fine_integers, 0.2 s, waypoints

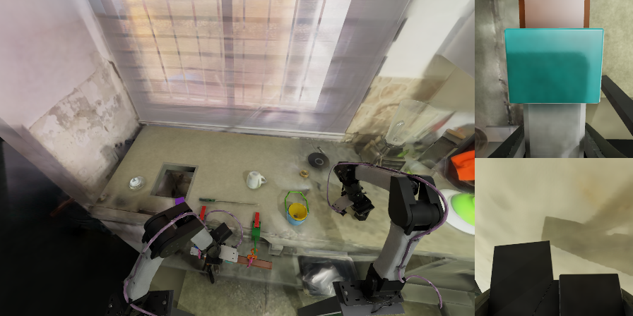R 297 -477 51, -22 -49 -85, 94 13 -32, 67. L 183 136 -128, 3 -17 -98, -98 20 -6, 30. Camera -79 64 875, 64 -3 -77, -4 -100 0
29745,-47714,5145,18107,22538,-8038,6690,18300,13602,-12771,19149,-23666,2291,2984

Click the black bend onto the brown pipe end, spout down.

28384,-48832,4531,15967,23791,-10373,5590,18286,13587,-12774,19143,-23671,2291,1919
